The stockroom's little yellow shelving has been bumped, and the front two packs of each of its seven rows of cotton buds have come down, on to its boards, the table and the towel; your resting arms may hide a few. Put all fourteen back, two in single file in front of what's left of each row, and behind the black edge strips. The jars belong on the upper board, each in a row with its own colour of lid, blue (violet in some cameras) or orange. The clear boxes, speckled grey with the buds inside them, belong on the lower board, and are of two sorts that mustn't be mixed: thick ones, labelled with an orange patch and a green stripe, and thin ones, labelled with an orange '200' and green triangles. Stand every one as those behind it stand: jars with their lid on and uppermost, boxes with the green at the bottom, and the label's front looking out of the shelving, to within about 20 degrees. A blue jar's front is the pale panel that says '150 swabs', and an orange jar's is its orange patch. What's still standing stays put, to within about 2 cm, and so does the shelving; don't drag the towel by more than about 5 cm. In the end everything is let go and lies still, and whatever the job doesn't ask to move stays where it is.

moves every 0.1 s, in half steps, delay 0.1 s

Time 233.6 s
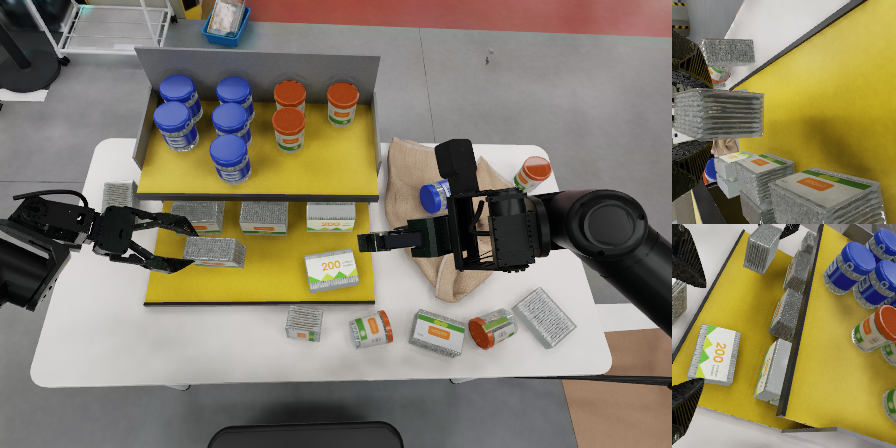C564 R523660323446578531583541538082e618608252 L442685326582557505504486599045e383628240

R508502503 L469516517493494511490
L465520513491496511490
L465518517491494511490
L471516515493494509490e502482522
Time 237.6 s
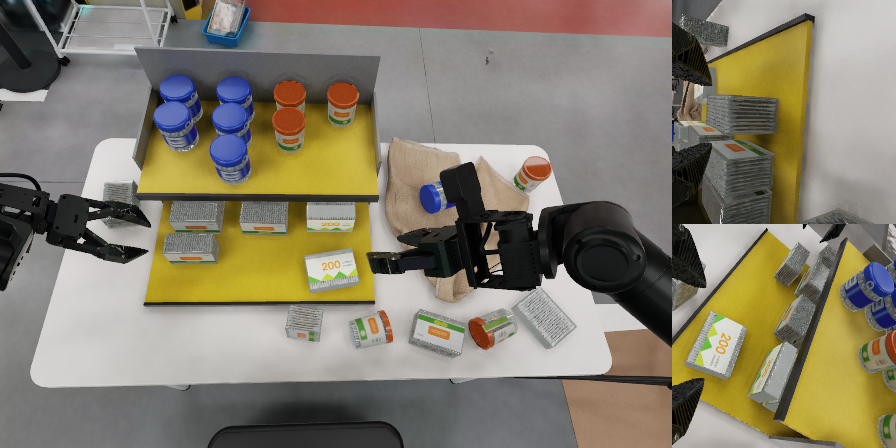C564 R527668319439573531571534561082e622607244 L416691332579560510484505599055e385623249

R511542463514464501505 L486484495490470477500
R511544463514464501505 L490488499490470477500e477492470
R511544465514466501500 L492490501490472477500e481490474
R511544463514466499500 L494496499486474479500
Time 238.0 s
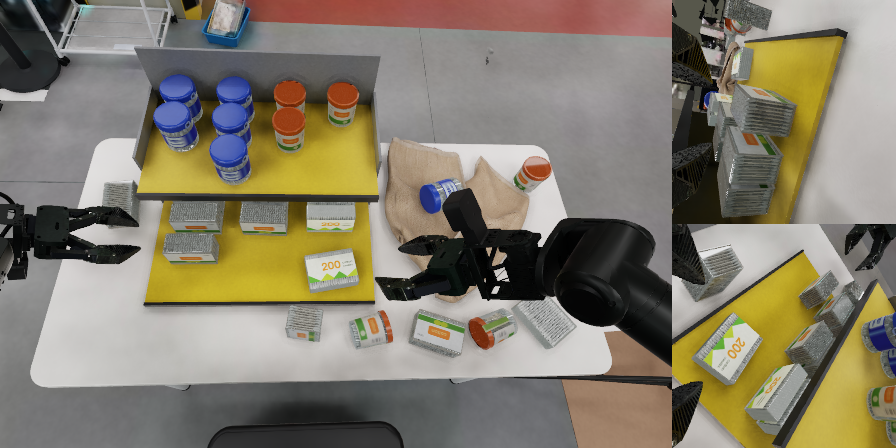C564 R529676314431569523552525581087e625606239 L414687333585547524465516592055e381622242

R511544463512464499500 L496496502486472477500
R511544465512464499500 L496494504488472477500
R515546468514466499500 L496492504488472477500
R513544467514466499500 L495492507488472475500
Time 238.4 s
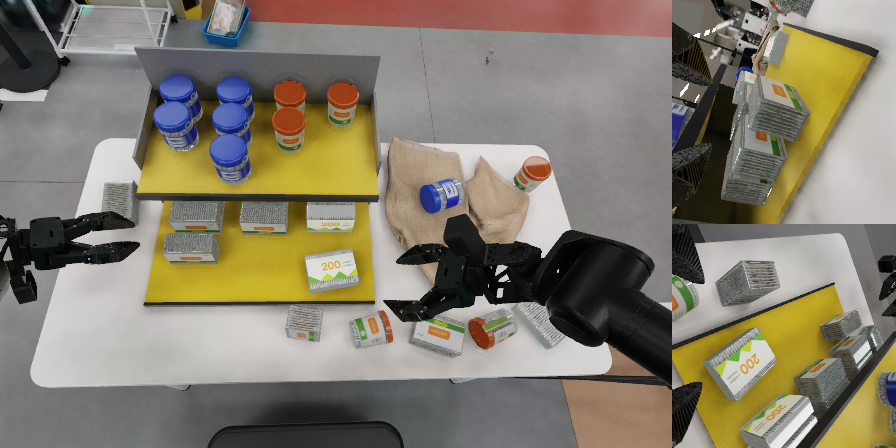C564 R531682308427567513532516593087e625607236 L413686334586536536452530583055e378622238

R513544467512466497500 L497494508488472475500
R511544469514466497500 L497496508488472477500
R509544469514466499500 L497494508488472477500
R509544467514466499500 L495494509486472477500
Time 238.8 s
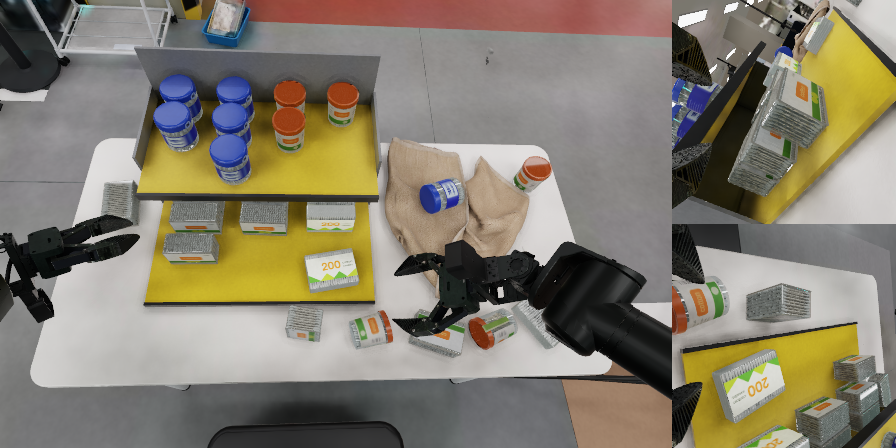C564 R534690303427568503508504600087e625609236 L412684337582525552443546568055e376622232

R509544467514464497500 L497494508486474475500
R507540469512466497500 L497494510488474475500
R506538473512470499500 L495496511488474475500
R504532478510476499500e490526499 L495494509486474475500
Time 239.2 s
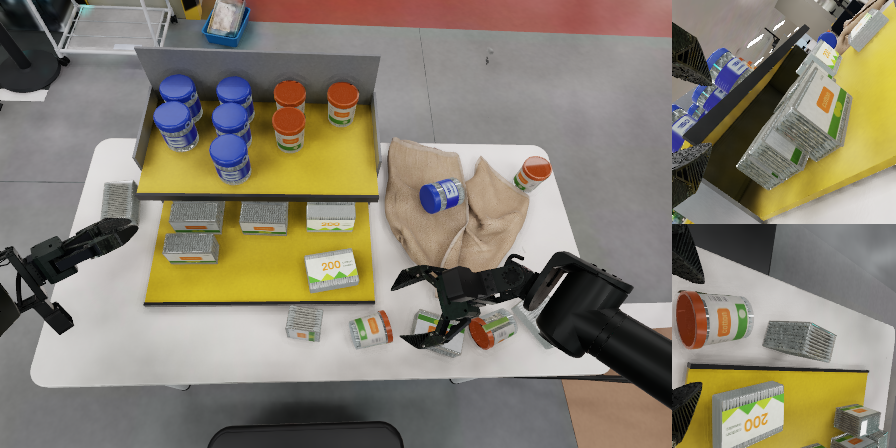C564 R536699296429570491480492598087e623614237 L411682340573515567441564549055e375621227

R504528478508480497500e492524499 L495494511486474477500
R499512490506490499500 L497494510486474477500
R498504496 L495494511486474475500
L495492511486476475500
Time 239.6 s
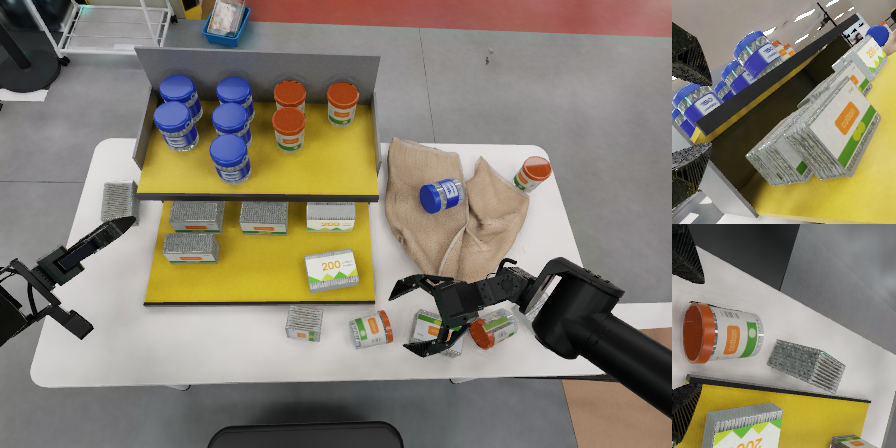C564 R537702294430571488472489595087e622617237 L410681342562511578445577532055e374620224

L495492513486476475500
L493490513486474475500
L493490511486474475500
L493490511485476473500
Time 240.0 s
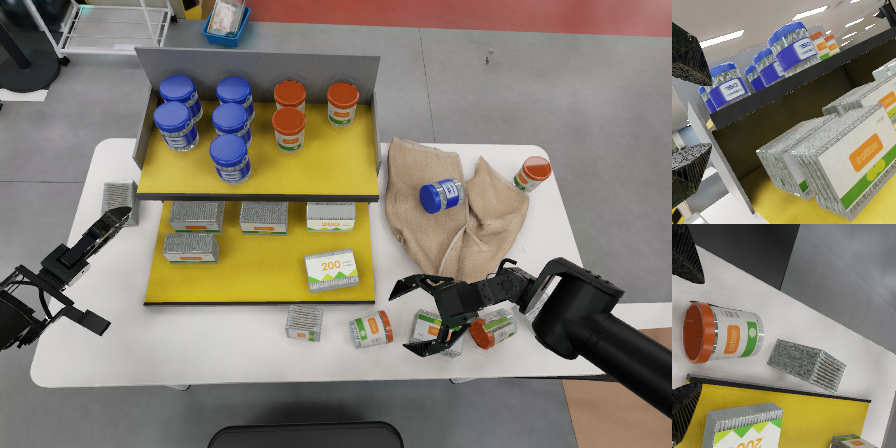C564 R537702294430571488472489595087e622617237 L408679345546510588458590511055e372618221

L493490511485476473500
L491490511486476475500
L493488509486478475500
L491488509485478473500
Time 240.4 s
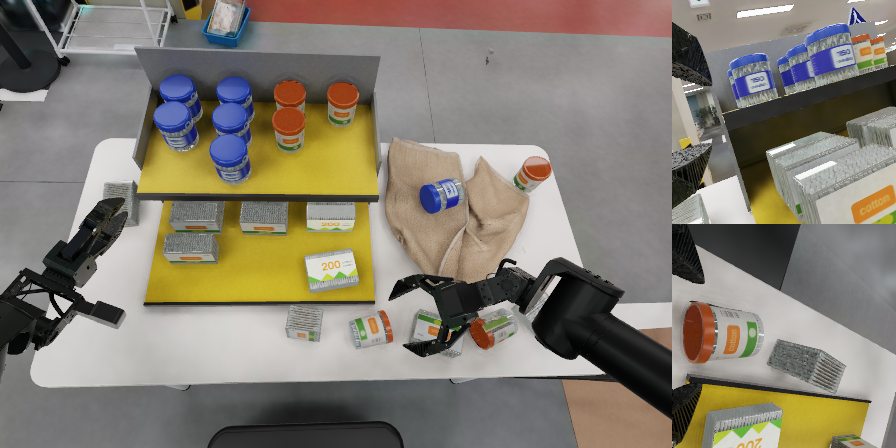C564 R536702294430571488472489595087e622617237 L405678347532513594476597495055e371616219

L489486509485476473500
L489486509483478473500
L491484507483478473500
L485482507485478473500
